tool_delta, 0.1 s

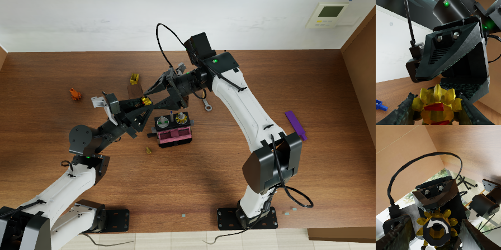R -91 563 346, -89 41 -18, 45 78 -43, 44. L -107 568 334, 79 -22 58, 49 -34 -80, 38. Camera 878, 1 90 43, 100 -2 0

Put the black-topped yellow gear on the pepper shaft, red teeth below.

R500500500499501500456 L499500500500500500462
